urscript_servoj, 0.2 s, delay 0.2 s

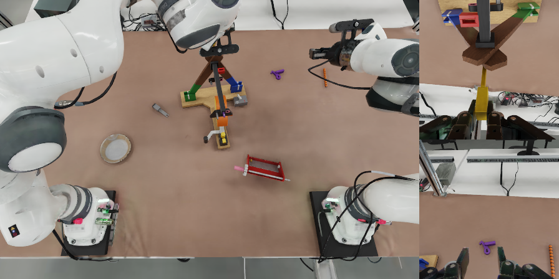R joints 9 -18 -5 -151 -73 183 71, 526 -379 320, 72 13 -68, 16 -99 -2, 38. L joints -62 22 13 -87 28 127 109, 565 13 367, 56 5 -83, -14 99 -4, 14. Camera -53 19 934, 35 1 -94, 0 -100 -1
servoj([0.1529, -0.3145, -0.0817, -2.6278, -1.2824, 3.1965, 1.2406]) # right
rq_move(142) # right
servoj([-1.0780, 0.3905, 0.2228, -1.5111, 0.4934, 2.2104, 1.9023]) # left
rq_move(214) # left

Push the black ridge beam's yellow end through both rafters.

rq_move(141) # right
servoj([-1.0739, 0.3987, 0.2204, -1.5191, 0.4964, 2.2233, 1.8983]) # left
rq_move(255) # left
